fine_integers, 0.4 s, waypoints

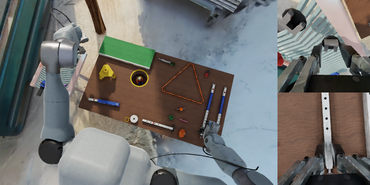R 334 -476 162, 34 -2 -94, -1 -100 1, 14. L 438 462 348, -28 22 -94, -59 -81 -1, 35. Camera 115 -83 1541, 23 7 -97, 30 -95 0
33390,-47583,16223,30790,-119,5477,1386,43769,46225,34821,-28255,9240,5100,3480

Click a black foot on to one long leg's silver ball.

33588,-46461,20061,30899,-143,5370,0,43770,46227,34822,-28303,9261,5069,0
